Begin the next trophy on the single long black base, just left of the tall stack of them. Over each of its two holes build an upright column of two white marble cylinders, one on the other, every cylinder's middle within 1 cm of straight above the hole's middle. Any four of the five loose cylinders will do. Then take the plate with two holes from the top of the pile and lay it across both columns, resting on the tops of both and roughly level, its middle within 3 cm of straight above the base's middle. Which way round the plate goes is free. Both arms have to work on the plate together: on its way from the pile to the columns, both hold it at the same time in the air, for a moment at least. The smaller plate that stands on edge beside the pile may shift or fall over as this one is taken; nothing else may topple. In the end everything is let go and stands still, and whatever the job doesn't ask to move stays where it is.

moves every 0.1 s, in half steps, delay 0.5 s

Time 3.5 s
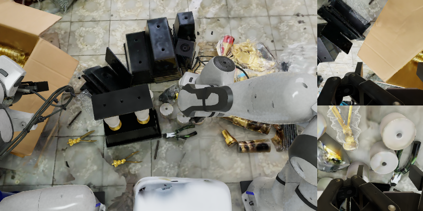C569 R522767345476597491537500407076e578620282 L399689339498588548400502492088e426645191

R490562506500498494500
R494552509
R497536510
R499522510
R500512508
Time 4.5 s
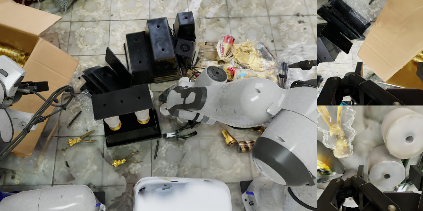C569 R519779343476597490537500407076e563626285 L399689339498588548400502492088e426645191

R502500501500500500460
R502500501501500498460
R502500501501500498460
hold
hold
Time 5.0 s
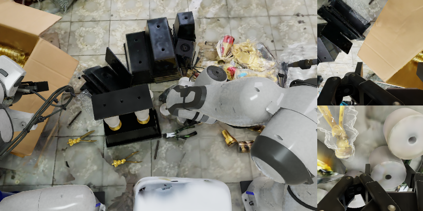C569 R519779344476597490537500407056e563626286 L399689339498588548400502492088e426645191

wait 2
R500484500
R498466501
R493430504
R486396507
R479358517498506506490
R476336520494510509490
R476324527492512508490
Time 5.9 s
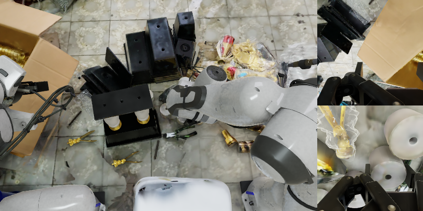C569 R519779344476597491538500407056e564626286 L399689339498588548400502492088e426645191

R480318534490512508490
R482320545490512506490
R481326553491512504490
R473338563494514500490
R460350572494512498490
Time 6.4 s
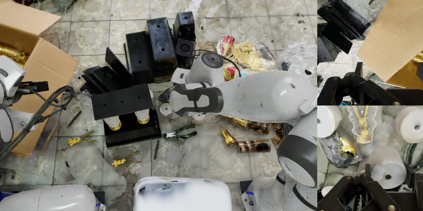C569 R516763351479598494537503407056e576621283 L399689339498588548400502492088e426645191

R441368581493514496490
R426384590493516494490
R406412601494518492490
R390432609494518492490
R373458615492518492490
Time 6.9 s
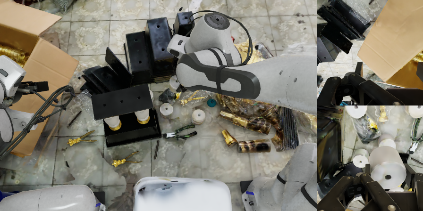C569 R509731363473596495530503405056e590618280 L399689339498588548400502492088e426645191

R366474619492518492490
R368500628491518494490
R372518635493518494490
R390550636493516494490
R407572636493514494490
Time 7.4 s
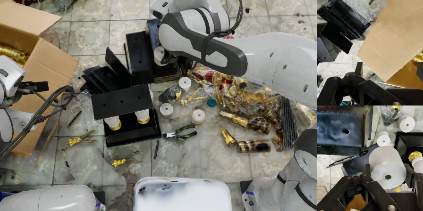C569 R495710380472596497521504402056e579621285 L399689339498588548400502492088e426645191

R430596626495512495490
R447612618495512496490
R465608598495510496490
R474598580494508498490
R480564552496506499490
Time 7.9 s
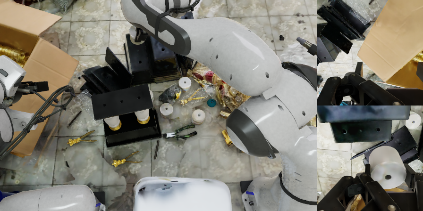C569 R473712402473596499511502401056e556637301 L399689339498588548400502492088e426645191

R481536532
R482506512
R482488497
R486480490
R489482487494502500490
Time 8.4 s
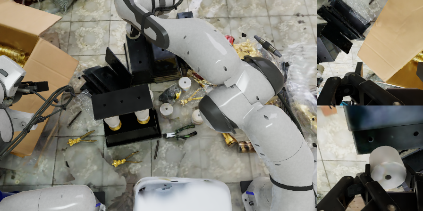C569 R468734423475597500504501400056e546661319 L399689339498588548400502492088e426645191

R493484486494502500490
R495488486494502500490
R496490491
R498494493
hold
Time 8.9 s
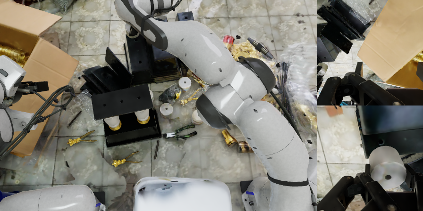C569 R466739427475597502504503400056e546670324 L399689339498588548400502492088e426645191

hold
hold
hold
hold
hold
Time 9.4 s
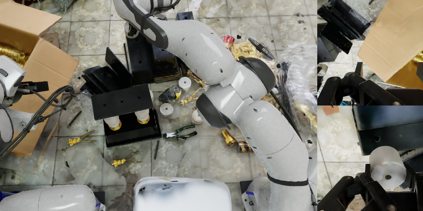C569 R465737426474597499503500400056e546670324 L399689339498588548400502492088e426645191

hold
R503516505
R504532507
R508552510
R508568515
R506566516
R505560514
R503548511503496503490
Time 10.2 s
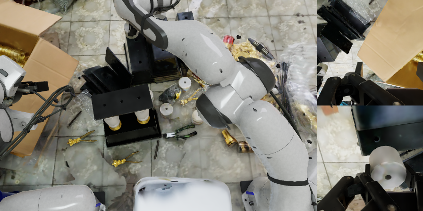C569 R465738425474597499503499400056e546671324 L399689339498588548400502492088e426645191

R502540509503496503490
R500526506505496504490
R498514506505496505490
R497506503505496505490
R498502501503494503490
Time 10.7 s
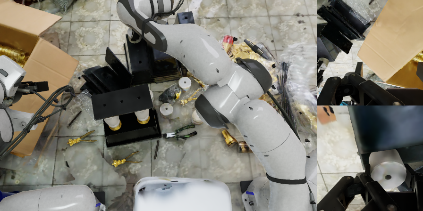C569 R468748427476597498501498400056e546675326 L399689339498588548400502492088e426645191

R498502501503494503490
R498502501503496503490
hold
hold
R503498497
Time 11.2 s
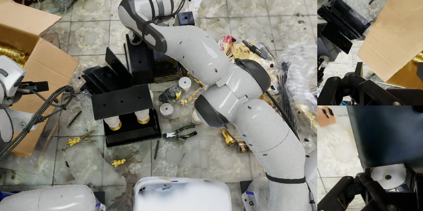C569 R468752428476597498501498400056e546677326 L399689339498588548400502492088e426645191

R504494495
R504494495
R503494497
R502496499
hold
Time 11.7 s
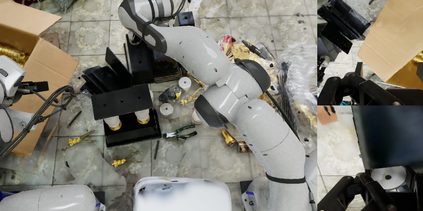C569 R467753428474597499502500400056e546677326 L399689339498588548400502492088e426645191

hold
hold
hold
hold
hold
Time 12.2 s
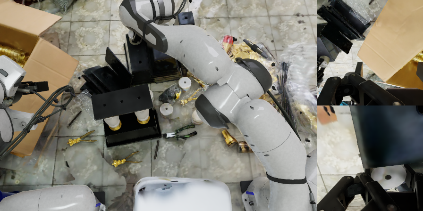C569 R468752428474597499502499400056e546675326 L399689339498588548400502492088e426645191

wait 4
R501504502
R501506502
R499508502
R499510502
R499510502
R499508502
R499508502500500500521
R499508502500500500521
R498506501502500501521
R498506501502500501514
R500508500500500500505
R501506498
R502506501
hold
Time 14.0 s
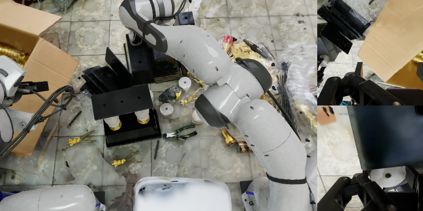C569 R468753428474597499503499400067e546675325 L399689339498588548400502492088e426645191

hold
hold
hold
hold
R502480501
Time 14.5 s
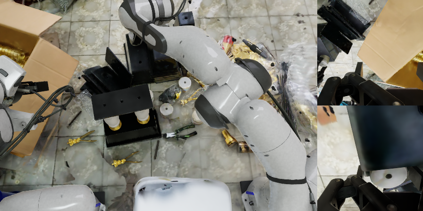C569 R468753428474597499503500400076e546675325 L399689339498588548400502492088e426645191

R504464501
R507434498
R510408492
R514390456
R517382422
R537390378493506496500
R556400341493510496500
R581416323493520496500
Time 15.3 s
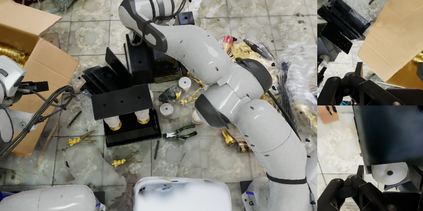C569 R467750429474596500503501400076e546673325 L399689339498588548400502492088e426645191

R607440305490528497500
R641492287483534495500
R669546274475538491500
R682604266472538488500
R684636258472538488500
